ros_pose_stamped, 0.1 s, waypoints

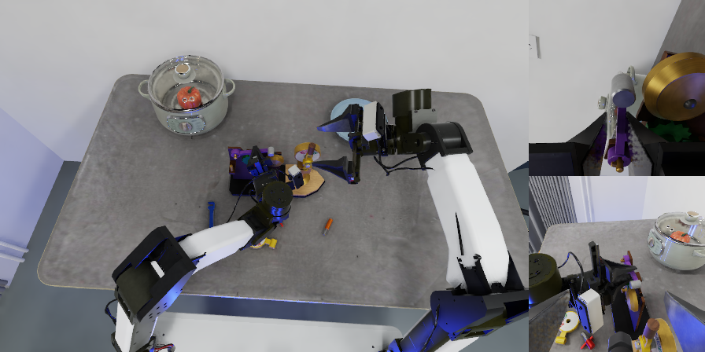R 405 -83 313, 13 90 -42, 99 -15 -2, 87. L 459 56 190, 96 29 -6, 0 -23 -97, 16. Camera 67 23 820, 46 1 -89, 5 -100 1
right_pose: {position: {x: 0.4048, y: -0.0831, z: 0.3127}, orientation: {x: -0.644, y: -0.545, z: -0.403, w: 0.355}}
right_gripper: {position: 0.0869}
left_pose: {position: {x: 0.4591, y: 0.0557, z: 0.1898}, orientation: {x: -0.630, y: 0.368, z: -0.467, w: 0.500}}
left_gripper: {position: 0.0155}

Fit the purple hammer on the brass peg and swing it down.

right_pose: {position: {x: 0.4043, y: -0.0827, z: 0.3129}, orientation: {x: -0.643, y: -0.546, z: -0.403, w: 0.355}}
right_gripper: {position: 0.0882}
left_pose: {position: {x: 0.4376, y: 0.0507, z: 0.1864}, orientation: {x: -0.633, y: 0.366, z: -0.468, w: 0.496}}
left_gripper: {position: 0.0144}
